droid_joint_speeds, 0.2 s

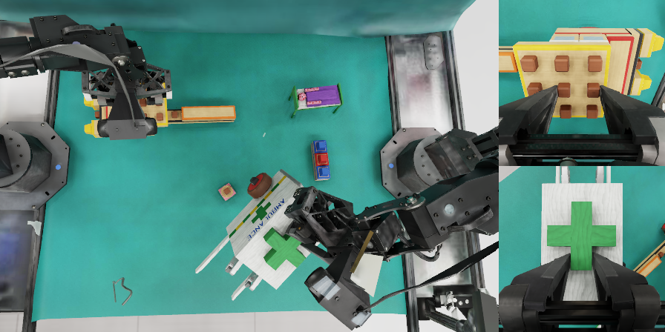R joints 28 -13 14 -10 62 -24, -157 -116 284, -9 49 -87, 59 73 35, 22. L joints 20 -2 20 2 81 103, 111 189 163, -2 16 -99, -11 98 17, 45. Camera -145 -12 826, 18 -5 -98, 0 -100 5

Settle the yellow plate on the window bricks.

[0.00, 0.00, 0.00, 0.00, 0.00, 0.00, 1.00, 0.00, 0.01, -0.02, 0.00, 0.02, -0.02, 1.00]
